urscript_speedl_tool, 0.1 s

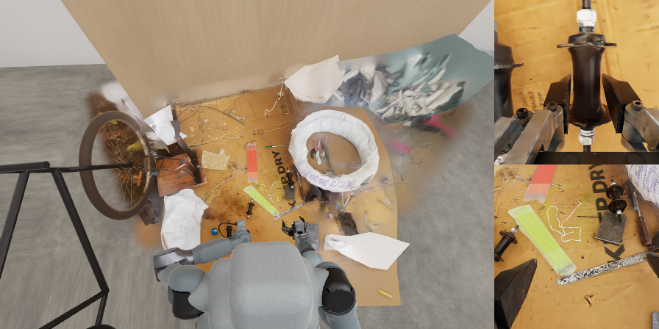R 237 1295 226, -13 64 76, 98 -2 19, 94. L -34 1490 181, -1 97 25, 100 0 4, 28. Camera 1518, 0 92 39, 100 0 0

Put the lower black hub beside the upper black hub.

speedl(in_tool([-0.057, -0.118, 0.100, 0.11, -0.97, -0.29]), a=5) # right
rq_move(94) # right
speedl(in_tool([0.024, -0.006, -0.088, 0.00, 0.00, 0.00]), a=5) # left
rq_move(138) # left
